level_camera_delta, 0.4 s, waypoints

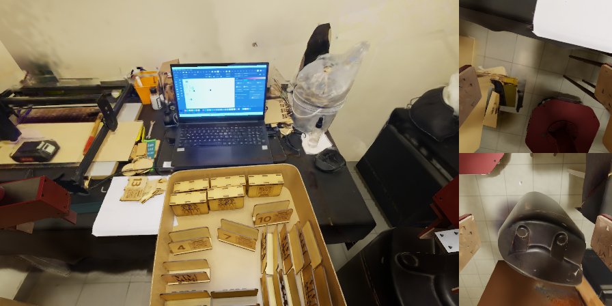R 340 364 118, 0 100 -1, -1 1 100, 74. L -371 423 210, -5 98 20, 97 0 26, 74. Base. Head 0 46. Camera 603, 0 72 69, 100 0 0

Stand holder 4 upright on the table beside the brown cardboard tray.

R500500500500500500500 L500500500500500500500 B520501499
